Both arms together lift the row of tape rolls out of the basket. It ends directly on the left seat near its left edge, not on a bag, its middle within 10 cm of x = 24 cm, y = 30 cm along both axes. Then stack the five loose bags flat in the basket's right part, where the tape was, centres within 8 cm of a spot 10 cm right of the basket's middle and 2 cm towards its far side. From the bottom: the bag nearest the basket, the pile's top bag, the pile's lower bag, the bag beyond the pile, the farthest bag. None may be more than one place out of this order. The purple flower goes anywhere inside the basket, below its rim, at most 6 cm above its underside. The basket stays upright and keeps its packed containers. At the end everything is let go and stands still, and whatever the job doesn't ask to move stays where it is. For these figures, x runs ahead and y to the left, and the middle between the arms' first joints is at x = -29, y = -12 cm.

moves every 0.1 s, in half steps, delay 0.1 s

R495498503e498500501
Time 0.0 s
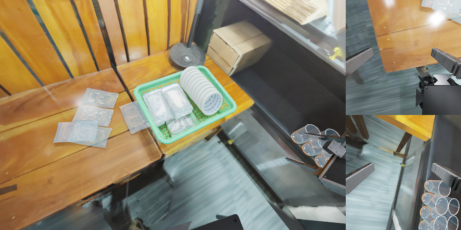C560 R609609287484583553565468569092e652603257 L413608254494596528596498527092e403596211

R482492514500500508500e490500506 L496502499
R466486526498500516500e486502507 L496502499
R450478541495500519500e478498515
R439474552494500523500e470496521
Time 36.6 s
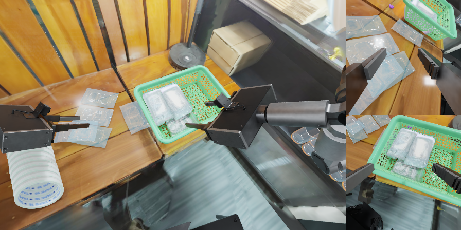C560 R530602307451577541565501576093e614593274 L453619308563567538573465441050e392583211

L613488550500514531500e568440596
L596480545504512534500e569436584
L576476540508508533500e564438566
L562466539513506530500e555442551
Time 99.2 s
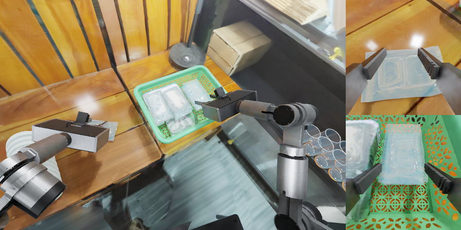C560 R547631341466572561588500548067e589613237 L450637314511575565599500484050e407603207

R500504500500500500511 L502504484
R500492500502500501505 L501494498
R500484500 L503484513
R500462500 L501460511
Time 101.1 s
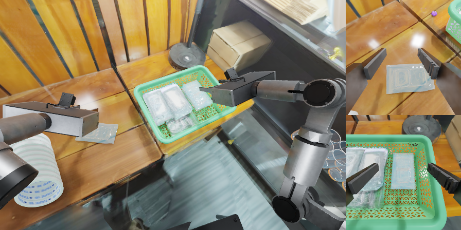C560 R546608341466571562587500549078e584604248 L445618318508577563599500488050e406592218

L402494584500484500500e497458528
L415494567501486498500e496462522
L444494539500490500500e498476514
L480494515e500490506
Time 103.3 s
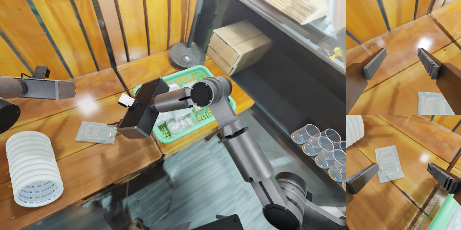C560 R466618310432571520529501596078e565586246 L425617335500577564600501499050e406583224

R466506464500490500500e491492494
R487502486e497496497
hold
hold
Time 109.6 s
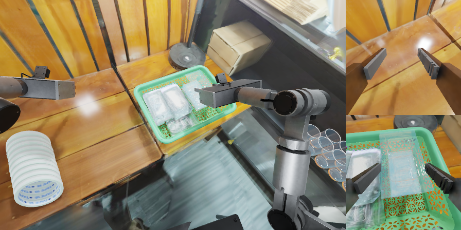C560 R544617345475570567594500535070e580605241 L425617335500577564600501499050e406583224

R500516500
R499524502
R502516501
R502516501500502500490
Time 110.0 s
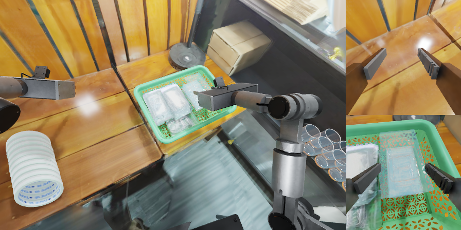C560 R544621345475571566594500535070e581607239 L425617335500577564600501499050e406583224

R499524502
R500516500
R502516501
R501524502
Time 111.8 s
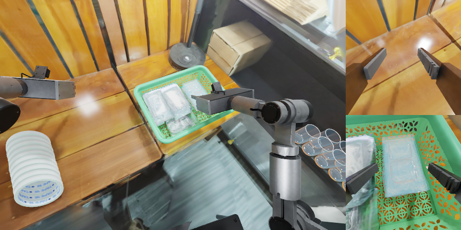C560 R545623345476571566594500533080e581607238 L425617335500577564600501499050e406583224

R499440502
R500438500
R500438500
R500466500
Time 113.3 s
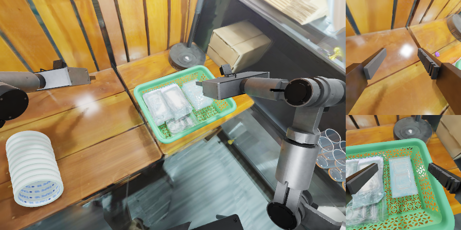C560 R544608345476570567594500533080e578601245 L443616347524568569593463504050e415585227

L627488574504476412500e580510519
L609488565502472414500e578506516
L596492554498470419500e576506511
L572508539493472432500e564502508
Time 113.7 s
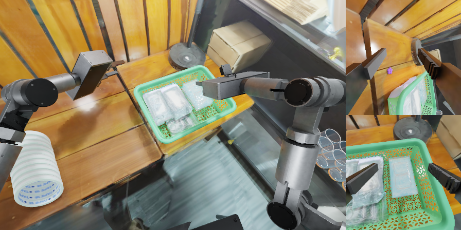C560 R544608345476570567594500533080e578601245 L468614362547542578549414517050e431586231

L551508526492478450500e548498506
L529508514495486472500e528500503
L511506505499496489500e510500501
hold
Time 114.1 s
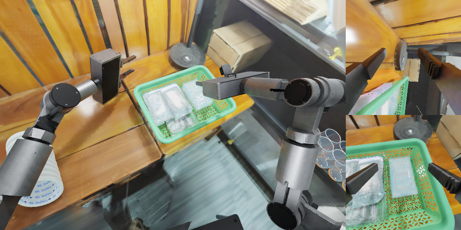C560 R544608345476570567594500533080e578601245 L478616367547530583517405526050e440587232

hold
hold
hold
hold
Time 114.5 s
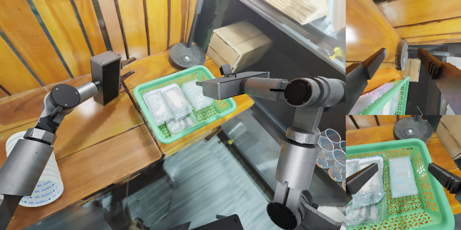C560 R544608345476570567594500533080e578601245 L478617367548531583516405526050e440587232

hold
L507506498498500499540
L516512496498498499540
L517512496500500500532
L517514496500500500518
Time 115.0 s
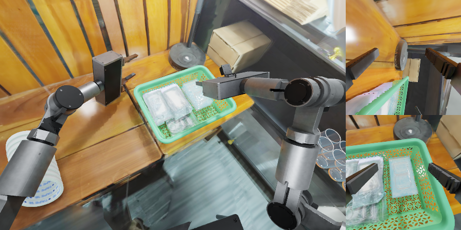C560 R544608345476570567594500533080e578601245 L479617366547530583515405526080e441587231

L517514496500500500505
L520514495
L517514496
L517514496
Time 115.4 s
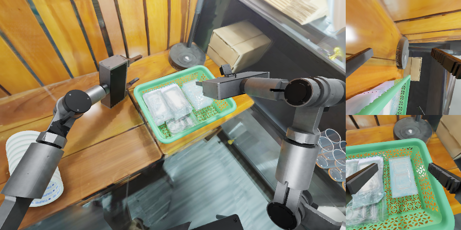C560 R544608345476570567594500533080e578601245 L483620366547530583515405526092e443588231

L517516498
L518522503
L510512503
L504504501
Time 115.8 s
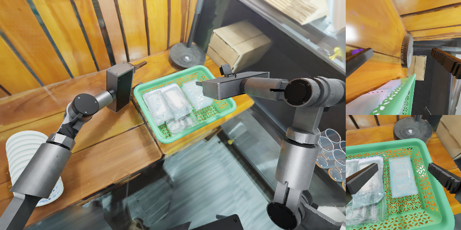C560 R544608345476570567594500533080e578601245 L487626365548531582516405527092e445587231

L502502501
L502502501
L500504500
L500504500
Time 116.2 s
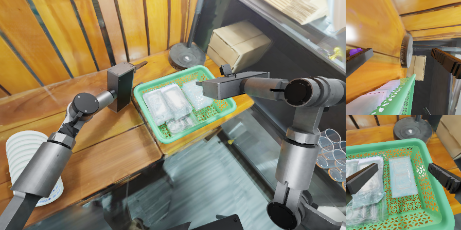C560 R544608345476570567594500533080e578601245 L487626365548531582516405527092e445586232

L502504501
hold
hold
L498500493
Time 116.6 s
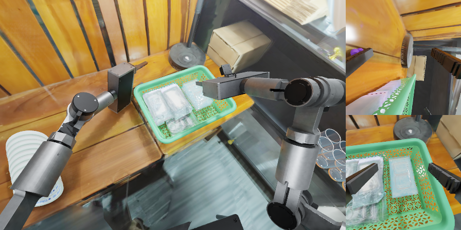C560 R544608345476570567594500533080e578601245 L487626365548531582516405527092e445586232

L493500486
L491502485
L491504485
L492506483
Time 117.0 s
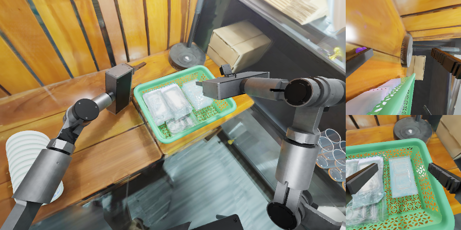C560 R544608345476570567594500533080e578601245 L486626363547530583515405526092e445592229

L492504482
L494502484
L492504483
L496504491
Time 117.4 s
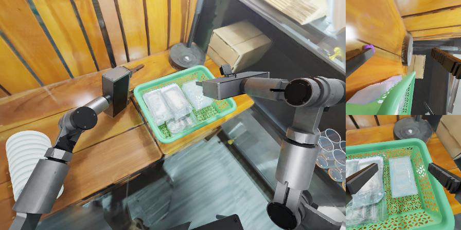C560 R544608345476570567594500533080e578601245 L484625360547530583515405526092e445597225

L499504498
L498490499
L498480501
L486470507
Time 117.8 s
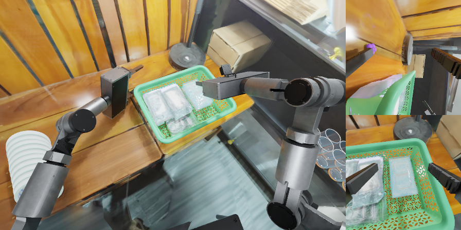C560 R544608345476570567594500533080e578601245 L484625359547531583515405527092e444598224

L472458511
L468454512
L468454512
L482474508
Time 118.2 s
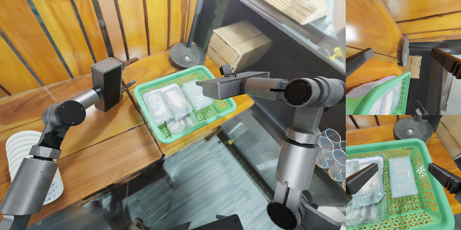C560 R544608345476570567594500533080e578601245 L479617361548531582516405527092e442596225

L496492501
hold
hold
hold
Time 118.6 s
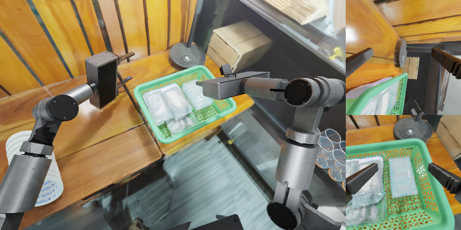C560 R544608345476570567594500533080e578601245 L476613361547531583516405526092e441594227

hold
L507508504
L513516507
L514514508
L515514506
L517514506
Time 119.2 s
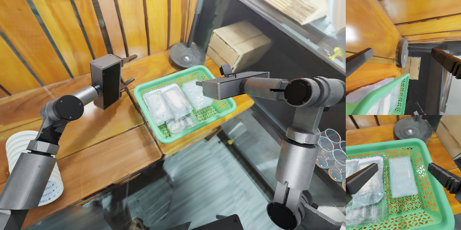C560 R544608345476570567594500533080e578601245 L479617362547531583515405527092e442593227

L516514508
L516512508
L515514506
L515514506
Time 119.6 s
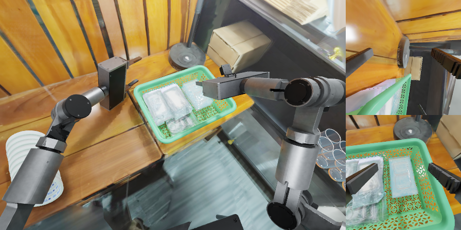C560 R544608345476570567594500533080e578601245 L482620364547531583515405527092e443591229

L516514508
L517516506
L515520504
L510510503
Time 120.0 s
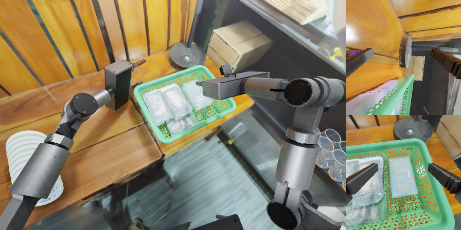C560 R544608345476570567594500533080e578601245 L486624365548531582516405527092e445588231

L504504501
L500504500
L500504500
L502504501
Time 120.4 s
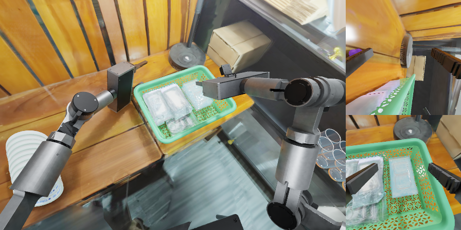C560 R544608345476570567594500533080e578601245 L487626365548531582516405527092e445586232

L502502501
L502504501
hold
hold
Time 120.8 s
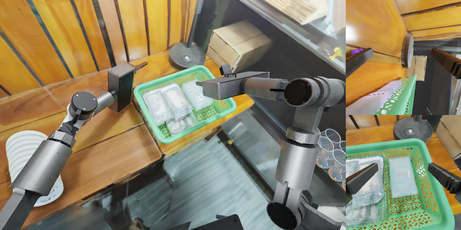C560 R544608345476570567594500533080e578601245 L487627365548531582516405527092e445586232

L495498495
L493500488
L492502483
L492502482
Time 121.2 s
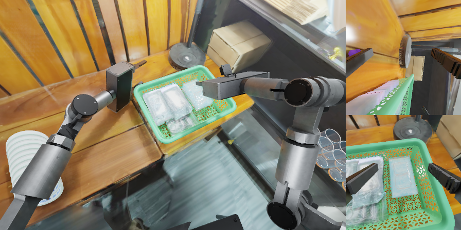C560 R544608345476570567594500533080e578601245 L486625364547530583515405526092e445589230

L492508482
L494502484
L492502483
L492502483
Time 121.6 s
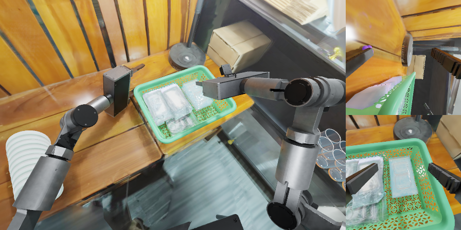C560 R544608345476570567594500533080e578601245 L485626361547530583515405526092e445595226

L496504491
L499504498
L498490501
L498480501
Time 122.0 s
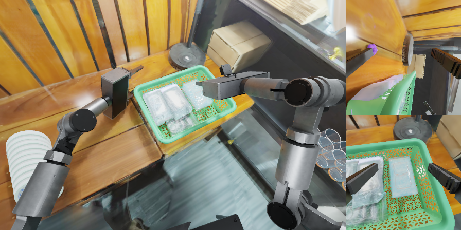C560 R544608345476570567594500533080e578601245 L484626359547531583515405527092e444598224

L486468507
L473458509
L466454512
L468454512
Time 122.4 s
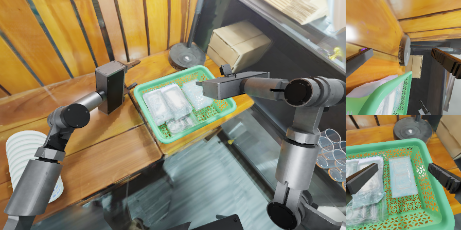C560 R544608345476570567594500533080e578601245 L480619360548531582515405527092e443597225

L482474508
L495492503
hold
hold
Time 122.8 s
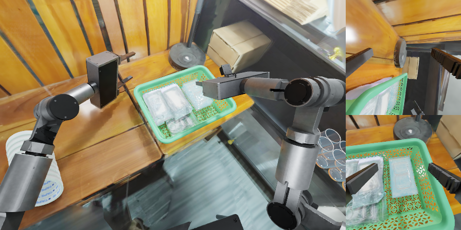C560 R544608345476570567594500533080e578601245 L477613362547530583516405526092e441594227

hold
L508506502
L515514504
L517514505
L515514504
